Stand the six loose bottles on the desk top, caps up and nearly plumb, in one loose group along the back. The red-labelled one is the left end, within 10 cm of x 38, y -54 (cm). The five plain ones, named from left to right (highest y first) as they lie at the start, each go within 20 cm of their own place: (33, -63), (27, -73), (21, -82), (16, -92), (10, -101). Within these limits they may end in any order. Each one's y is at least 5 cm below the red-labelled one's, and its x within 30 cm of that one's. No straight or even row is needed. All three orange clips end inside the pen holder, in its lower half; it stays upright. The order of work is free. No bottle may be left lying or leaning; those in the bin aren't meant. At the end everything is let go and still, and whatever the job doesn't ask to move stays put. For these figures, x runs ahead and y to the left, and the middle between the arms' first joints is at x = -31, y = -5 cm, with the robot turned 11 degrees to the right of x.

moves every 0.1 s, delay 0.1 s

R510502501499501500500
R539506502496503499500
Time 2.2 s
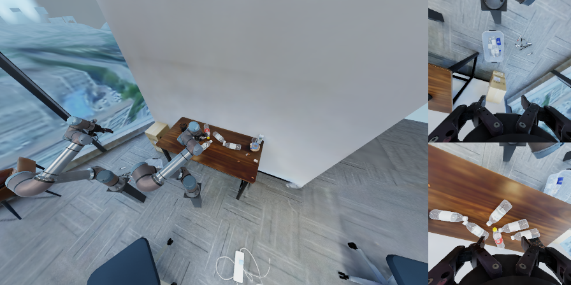C550 R468715456504586550400501507088 L233716470504588548400502505087

R582514500491507497500
R634525491486510496500
R619522491488509497500
R655534473484511498500
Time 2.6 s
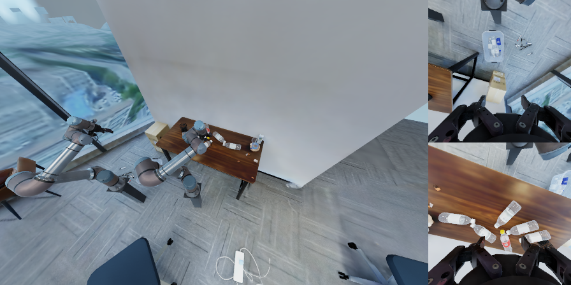C550 R489719456509590543401504513088 L233716470504588548400502505087

R619527475488508499500
R654542451484510500500
R619534457487508500500
R653552426483510502500
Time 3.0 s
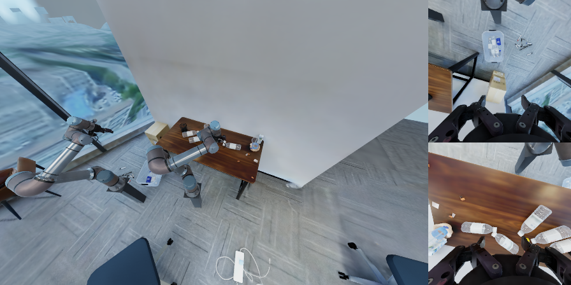C550 R522727449513594531402507520088 L233716470504588548400502505087

R617542438487508502500
R587532451491506502500
R608548422488507504500
R583538436491505504500
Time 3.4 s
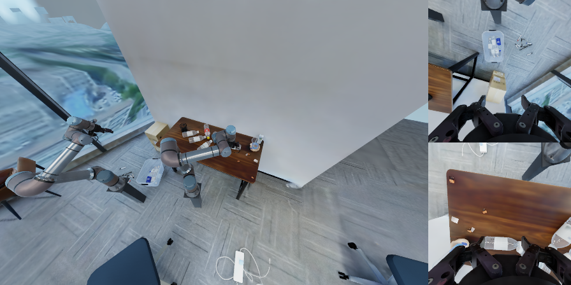C550 R549737435513597520404507526088 L233716470504588548400502505087

R612560397487508507500
R587548415490506505500
R598564385488507508500
R572550410491505506500
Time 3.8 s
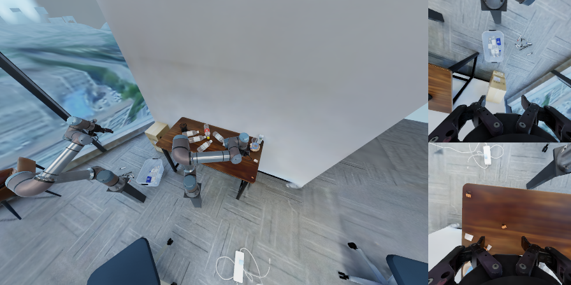C550 R576751411508599509405505531088 L233716470504588548400502505087

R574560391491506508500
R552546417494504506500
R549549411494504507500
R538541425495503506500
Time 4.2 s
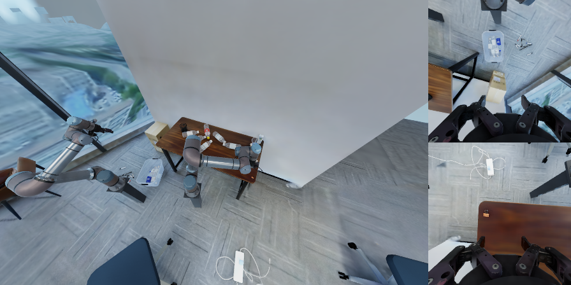C550 R590763389503600503406502535088 L233716470504588548400502505087

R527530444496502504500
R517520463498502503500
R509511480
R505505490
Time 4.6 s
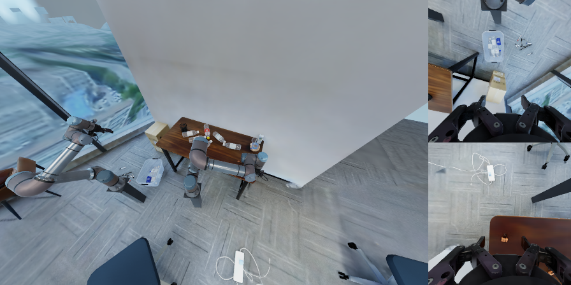C550 R595769378500600500407500536088 L233716470504588548400502505087

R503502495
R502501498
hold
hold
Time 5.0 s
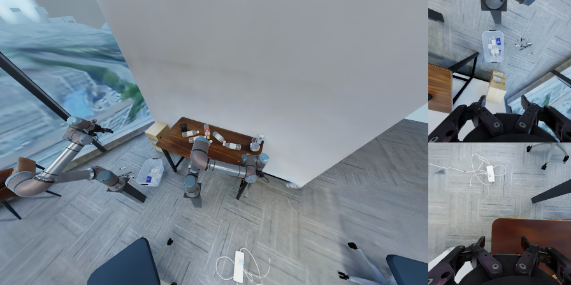C550 R596770377499600500407499537088 L233716470504588548400502505087

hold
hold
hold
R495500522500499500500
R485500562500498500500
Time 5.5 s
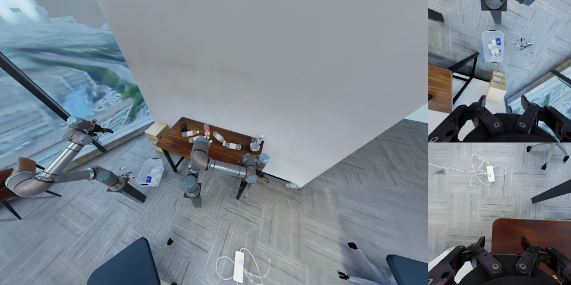C550 R596770377499600500407499536088 L233716470504588548400502505087

R478500581
R480500572
R484499551
R490499530
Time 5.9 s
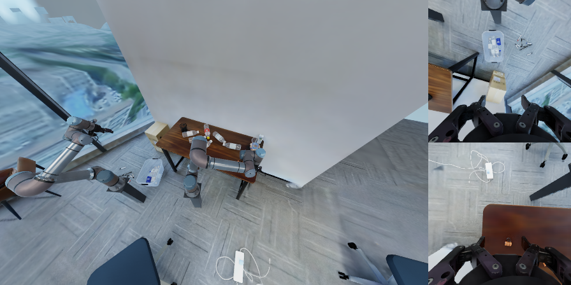C550 R592770395499600500406499535088 L233716470504588548400502505087

R495499515
R497499507
R498499503
hold
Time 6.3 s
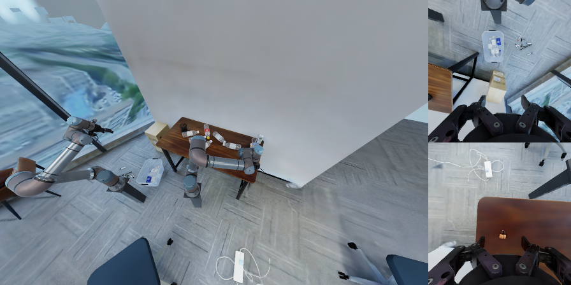C550 R591770398499600500406499535088 L233716470504588548400502505087

hold
hold
hold
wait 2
R501506500500505500460
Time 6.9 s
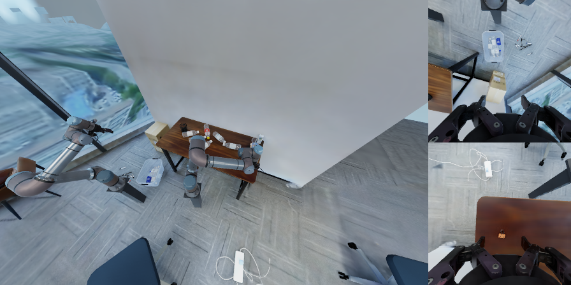C550 R590770398499600500406499535088 L233716470504588548400502505087

R502512502500511500460
R502516503499515500460
R502519503500513500490
R501520503500509500469
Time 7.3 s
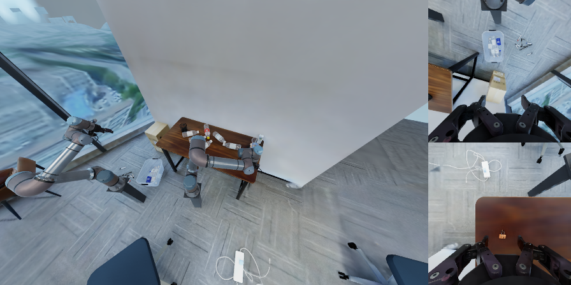C550 R591772398500600500410500543058 L233716470504588548400502505087

R501518502500506500485
R500516501500503500495
R500513501500501500495
R500511501
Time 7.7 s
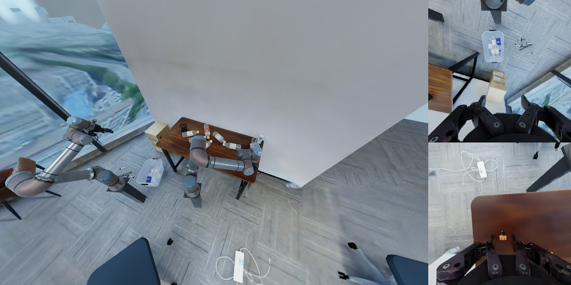C550 R591776398500600500412500547042 L233716470504588548400502505087

R500508501
R500506501
R500505501500500501460
R500503501500500501460
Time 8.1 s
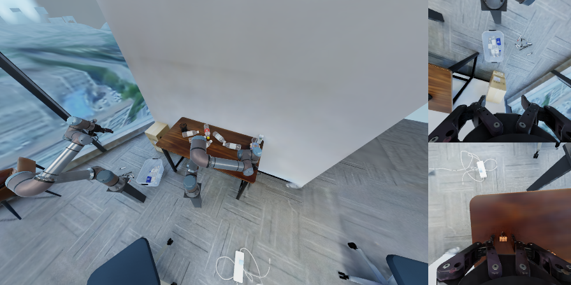C550 R591777398500600500412500547042 L233716470504588548400502505087

R500503501500500501460
hold
R500500500500500500473
R500499500500500500483
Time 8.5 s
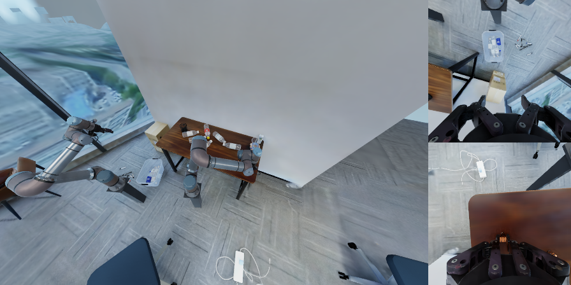C550 R591778398500600500412499547018 L233716470504588548400502505087

R500499500500500500483
R500499500500500500483
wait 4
R500484500
R500469500
R499456506
R498446513
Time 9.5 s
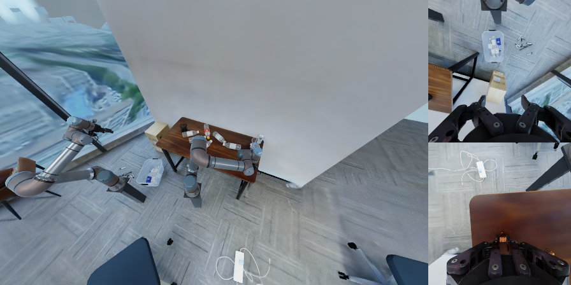C550 R591774398499600500412499547018 L233716470504588548400502505087

R497442525
R495440536
R494439544
R493439549
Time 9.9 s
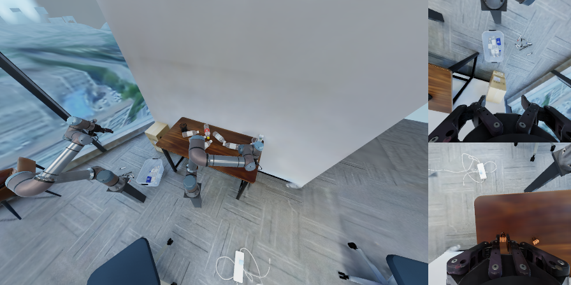C550 R590758406499600500412499547018 L233716470504588548400502505087

R494453539
R495468527
R497483516
R499492508
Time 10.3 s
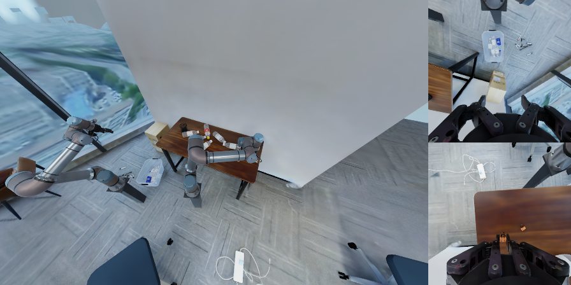C550 R589749414500600500412500547018 L233716470504588548400502505087

R499497504
R500499502
hold
hold
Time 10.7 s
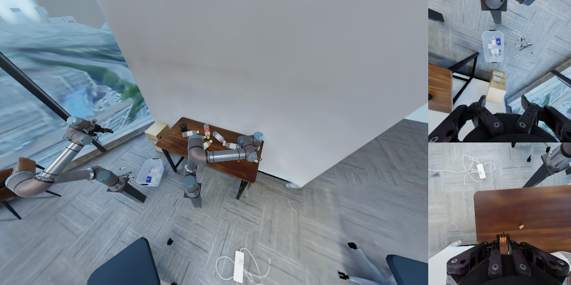C550 R589748415500600500412499547018 L233716470504588548400502505087

hold
R499501504
R496501519500498499490
R489501543501496498490
R480501572501492496490
R468501603502489495490
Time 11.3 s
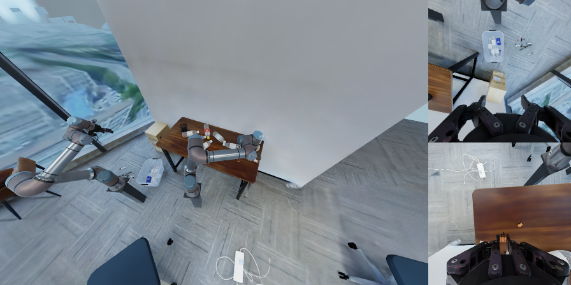C550 R587748421501600501411500545018 L233716470504588548400502505087

R451502630504486495490
R457502608503488496490
R440502624504486496490
R453502591503490497490
